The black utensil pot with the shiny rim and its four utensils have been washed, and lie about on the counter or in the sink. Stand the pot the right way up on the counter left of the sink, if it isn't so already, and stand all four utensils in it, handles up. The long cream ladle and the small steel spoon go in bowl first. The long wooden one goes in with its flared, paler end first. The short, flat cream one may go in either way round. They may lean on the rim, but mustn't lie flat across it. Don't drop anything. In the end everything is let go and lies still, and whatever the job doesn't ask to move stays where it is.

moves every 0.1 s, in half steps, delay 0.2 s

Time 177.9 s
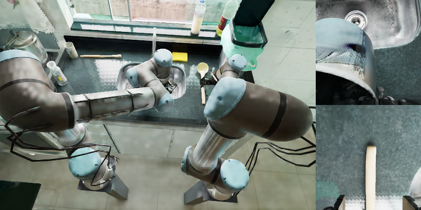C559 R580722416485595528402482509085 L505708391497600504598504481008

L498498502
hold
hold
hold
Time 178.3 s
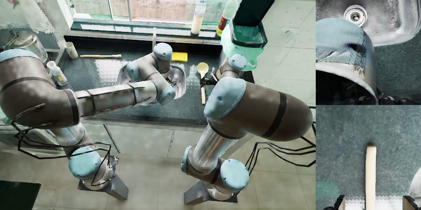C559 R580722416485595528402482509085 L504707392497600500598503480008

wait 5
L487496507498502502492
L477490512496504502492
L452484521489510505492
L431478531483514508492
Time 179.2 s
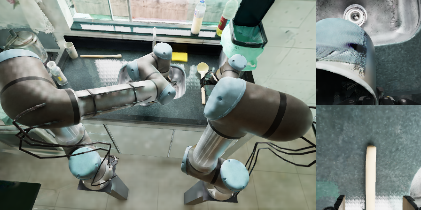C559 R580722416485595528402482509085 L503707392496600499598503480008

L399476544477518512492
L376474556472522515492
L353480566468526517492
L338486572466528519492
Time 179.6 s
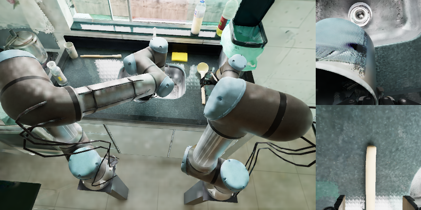C559 R580722416485595528402482509085 L494705396492599493596505473008

L328494577464530519492
L321502579464530519492
L319506581464530519492
L317508582464528519492
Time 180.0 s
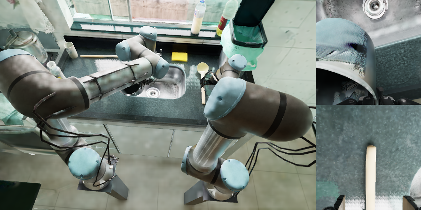C559 R580722416485595528402482509085 L475703405483597480592508461008

L317510582464528519492
L317510582464528519492
L319516581464528519492
L321520581464528517492
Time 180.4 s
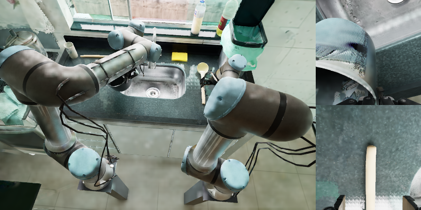C559 R580722416485595528402482509085 L453705416472591469586509449008

L334532574466526517492
L348540569470526515492
L374550556475522512492
L397556546479518510492
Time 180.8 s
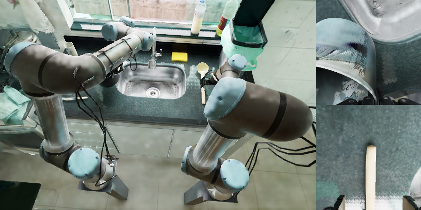C559 R580722416485595528402482509085 L433708425462584460579507439008

L429556531485512507492
L452554521489508505492
L473544511494504503492
L485536507
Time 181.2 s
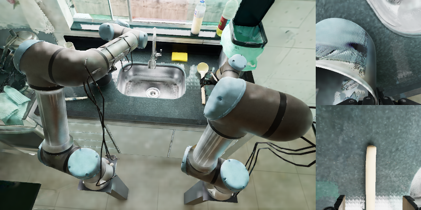C559 R580722416485595528402482509085 L421714430456579457574504433008

L492526503
L496518502
L498512500
L498508500
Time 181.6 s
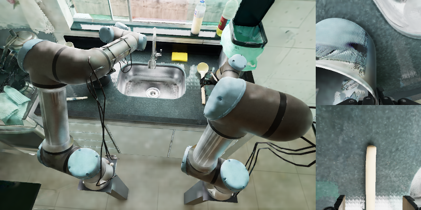C559 R580722416485595528402482509085 L419718431455578456573504432008

L498504498
hold
hold
hold
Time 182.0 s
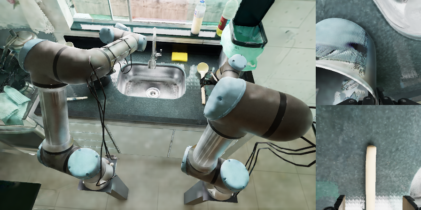C559 R580722416485595528402482509085 L419719431455578456573504432008

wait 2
R500510502500500500465 L500500500500500500533
R497520506500500500465 L500500500500500500532
R495544512500500500465 L500500500500500500532
R490564517 L502498500500500500532
R488580521500500500476 L507490507500500500522
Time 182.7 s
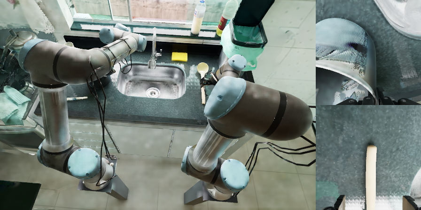C559 R580724416485595528402482509073 L419719431455578456573504432018

R485588525500500498491 L513480511500500500506
R486582523 L524460524
R488572519 L535444534
R491554513 L537444534
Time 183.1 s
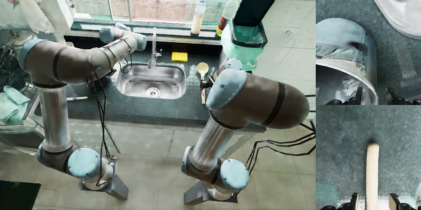C559 R578733419485595528402482509050 L420718432455578456573504432040

R493538509 L535448532
R495522506 L526464523
R498512504 L517476514
R498506502 L511488507
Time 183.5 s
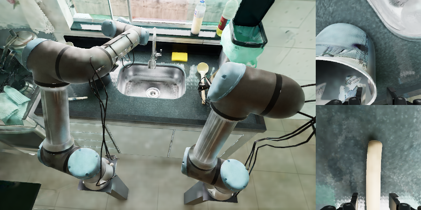C559 R577739420486595528402483509050 L424711436455578456573504432040

L508494505
L506498503
L504500502
hold
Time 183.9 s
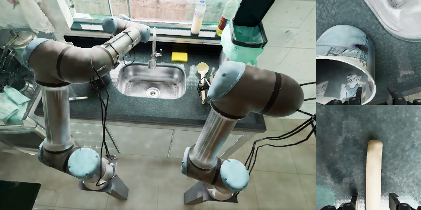C559 R577740420486595528402483509050 L424709437455578456573504432040

hold
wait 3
R500500500500500500460 L487492491502506496500
R500500500500500500460 L476484484505512492500
R500500500500500500460 L453466469512524485500
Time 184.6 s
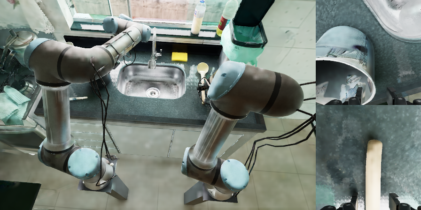C559 R577740420486595528402483509050 L425710437455578456573504432040

L430448457516534479500
R500500500500500502461 L401428440523548470500
R500498500500500502476 L379412426528558465500
R500498500500500500478 L358398412532570459500
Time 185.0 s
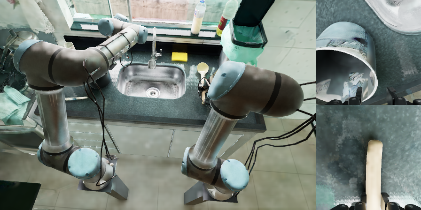C559 R577740420486595528402483509022 L419706433456582464566503425040

R502498500500500500478 L345388402537576455500
R502484500500500500478 L338382395539580454500
R502470500 L336378391541582452500
R502438500 L340380392539582452500
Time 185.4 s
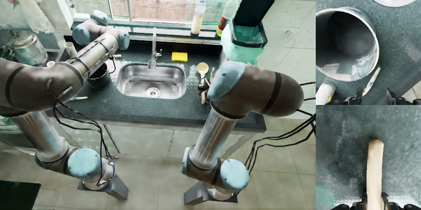C559 R577740420485595528402482509022 L402693423466593487542503409040

R500412500 L344382394539580454500
R500410500 L363394406536572459500
R500416500 L378406416534562465500
R500440500 L406426434527548475500
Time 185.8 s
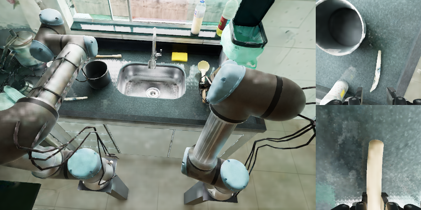C559 R577732420485595528402482509022 L383679410486599510512512401040

R500462500 L427442449520538480500
R500478500 L453460467513524487500
R500488502 L470472481509514493500
R500494502 L483484488506508497500
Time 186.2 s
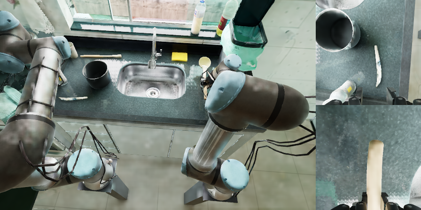C559 R577726420485595528402482509022 L372671403501598522495522403040

L491490493
L496494496
L498496498
hold
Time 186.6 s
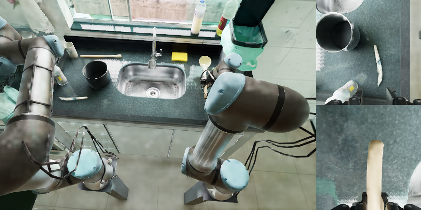C559 R577724420486595528402482509022 L371669401503597524492524403040

hold
R498504498
R498504498
R498504498
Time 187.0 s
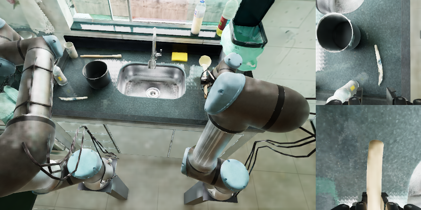C559 R577724421486595528402483509022 L370669401503597524491525403040

hold
hold
hold
hold
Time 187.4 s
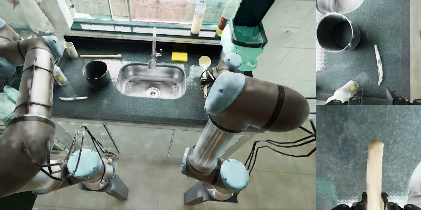C559 R577725421486595528402482509022 L370669401503597524491525403040

hold
R488488501500502502490
R474478501498504504490
R447456503495508506490
R423434506495512510490
R391406509493518513490
R364386511490522517490
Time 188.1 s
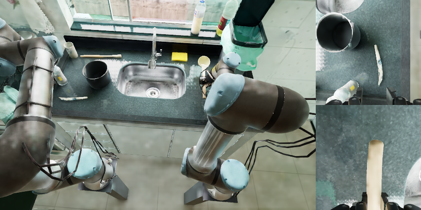C559 R573722420484595527403481512022 L370669401503597524492524403040

R340368510488524519490
R324356511488526521490
R316348510486528523490
R310344509486528523490
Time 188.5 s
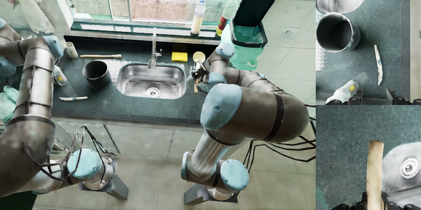C559 R556709422480595524406475521022 L370669401503597524492524403040

R308342509485530525490
R306340509485530525490
R306340509485530525490
R306340509485530525490
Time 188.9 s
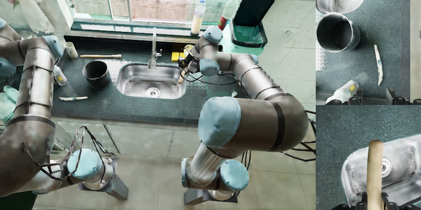C559 R534691423474594521412468534022 L370669401503597524492524403040

R306342509485528525490
R306344509484528524490
R304348511484530524490
R302352511484530524490
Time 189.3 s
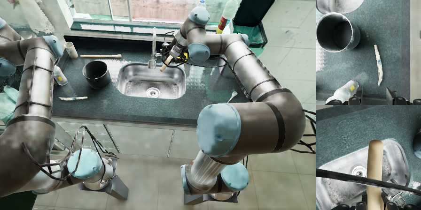C559 R511672425466592519421461547022 L370669401503597524491524403040

R298364514483532526490
R291376518481534528490
R285400521481536530490
R276418526479538532490
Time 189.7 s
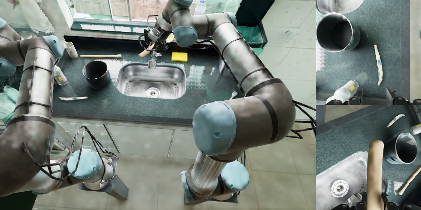C559 R487655426459590517432457559022 L370669401503597524491524403040

R270448525479540532490
R266472527479542534490
R264500525479542534490
R265520521479540534490
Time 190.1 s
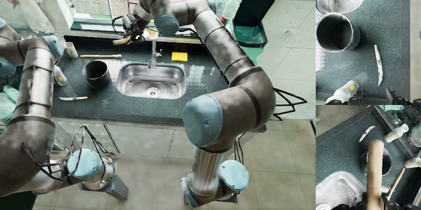C559 R460646430451585517448455573022 L370669401503597524491524403040

R263542517479540532490
R263556515479538532490
R264566513481538532490
R266572511481538532490
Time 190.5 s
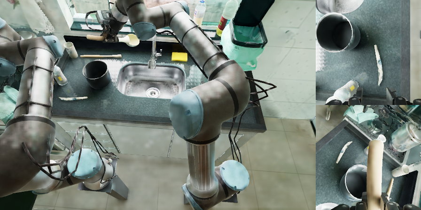C559 R432649433443580519468457584022 L370669401503597524491524403040

R278578510481536530490
R290584507483534528490
R321594506485528525490
R347602505488524521490
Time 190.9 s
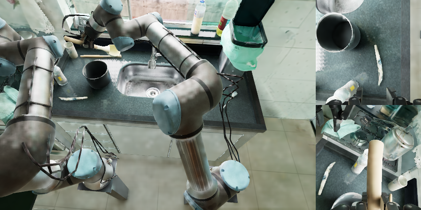C559 R404658434436573523487461591022 L370669401503597524491524403040

R387612505490518515490
R419618504493514511490
R452622501495508508490
R472624501498504504490
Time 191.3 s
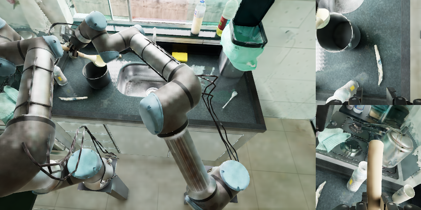C559 R387671435433569525499465594022 L370669401503597524491524403040

R486620499
R494614499
R498600500
R500588500
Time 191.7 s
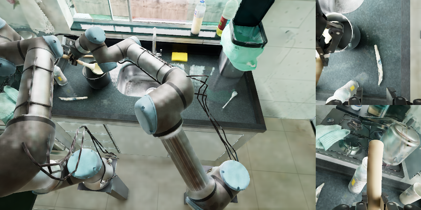C559 R383685435432568526502466594022 L370669401503597524491524403040

R500568500
R500554500
R500538500
R500526500
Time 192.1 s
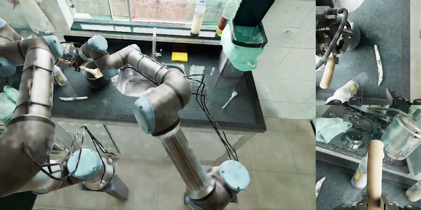C559 R383695435432568526502466594022 L370669401503597524491524403040

R500518500
R500510500
R500506500
hold
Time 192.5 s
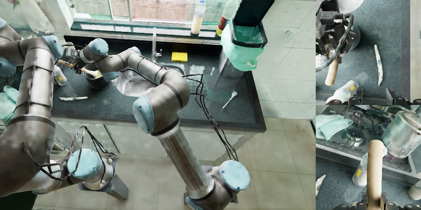C559 R383698435432568526502466594022 L370669401503597524491524403040

hold
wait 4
R500500500500500500523 L500500500500500500510
R500500500500500500523 L500500500500500500510
R500500500500500500523 L500500500500500500510
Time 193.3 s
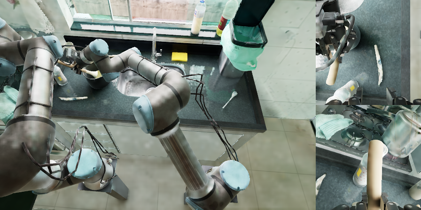C559 R383698435432568526502466594022 L370669401503597524491524403040

R500500500500500500523 L500500500500500500510
R506494499500500500519
R513488495
R533478489 L502498516
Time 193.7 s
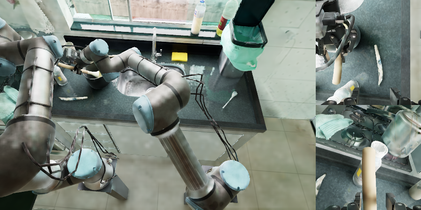C559 R383698435432568526502466594045 L370669401503597524491524403050

R552466485500498496500 L505498531498500498500
R585460478503496492500 L510496565496500496500
R611460471503494486500 L515496594497498492500
R646470462504492480500 L523496633495498489500
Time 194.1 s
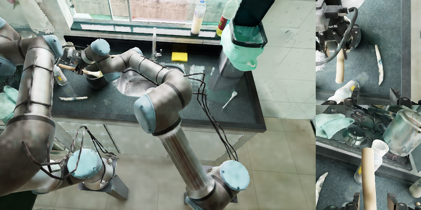C559 R387697434433569525501466594045 L371669403503597524492524403050

R673478457504488476500 L528498664495498487500
R698492453505486470500 L532510688495498485500
R714504451505484468500 L534520704494498483500
R724514450505484466500 L535542713494498483500
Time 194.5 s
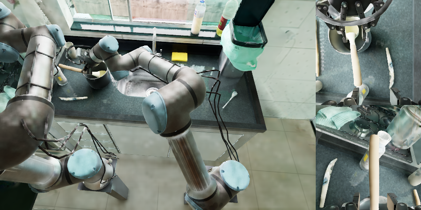C559 R405694429438575524494465594045 L373668419507597522494523403050

R730520448506484464500 L535560714494498483500
R732524449506484464500 L534586708494498483500
R732526449506484464500 L534608700496498483500
R732526449506484464500 L531628692495498485500
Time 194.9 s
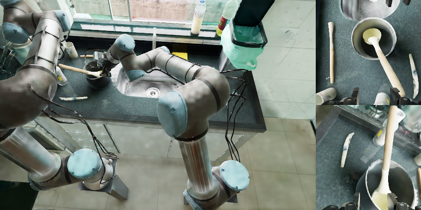C559 R432696423448582522483465592045 L377673445514597520496521402050

R732528449506484464500 L532644684495500485500
R732528451506484464500 L529658674495500487500
R732528451504482464500 L530668668497500488500
R732528451504482464500 L529670658497500490500
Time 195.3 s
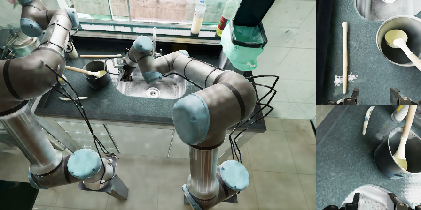C559 R460700417459589521471466590045 L380688468520596518498519402050

R732528449504482464500 L527668649497498490500
R732528449506484462500 L523652629497498492500
R732530449506484462500 L521636613497498492500
R732530449506484462500 L517608588499500494500
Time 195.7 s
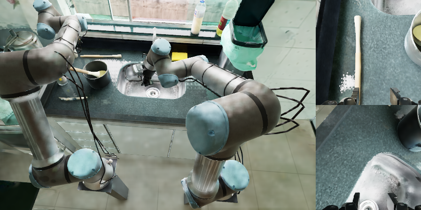C559 R488704412472594519460470586045 L383708486524596517499518402050

R732532451506484464500 L515584568
R732532451506482464500 L512556545
R732534451506482464500 L507534527
R732536451506482464500 L505520515
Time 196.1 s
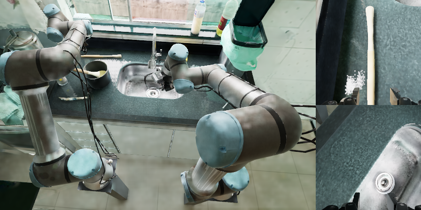C559 R516708406485597520450475583045 L385720496526595517500518402050

R730538452506484464500 L503512508
R730538452506484462500 L504508504
R730540452504484462500 L504506504
R730540452504484462500 L504504502
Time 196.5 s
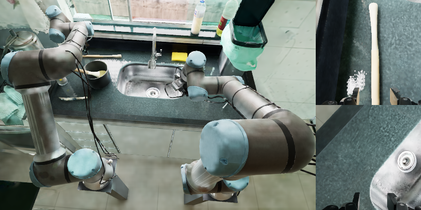C559 R544713400498598522440481578045 L385722498526595517500518402050

R730540452504484462500
R724538454506484464500
R715538455505484466500
R691532459505486470500
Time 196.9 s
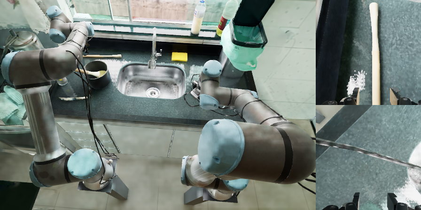C559 R572718395512596524433490573045 L386722498526595517500518402050

R668528464505488474500
R630520471502490478500
R601516478502494484500
R566510484501496488500
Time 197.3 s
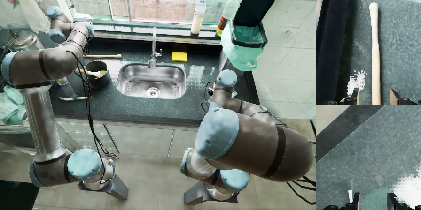C559 R594722391522594527428497569045 L386722498526595517500518402050

R539506490501498494500
R521504494
R510502497
R506500499
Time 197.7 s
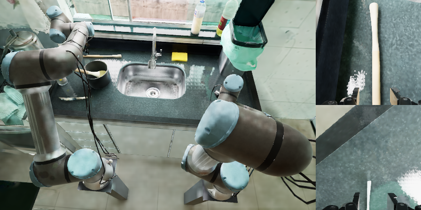C559 R602723389525593528427500568045 L386722498526595517500517402050

hold
hold
hold
hold
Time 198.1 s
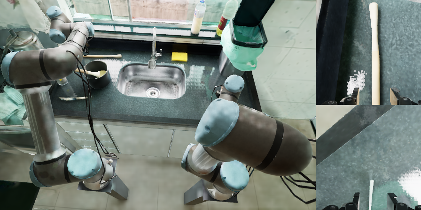C559 R602723389525593528427500568045 L386722498526595517500517402050

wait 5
L502510498
L504520498
L508542499
L514560499
L520578502
L524592504
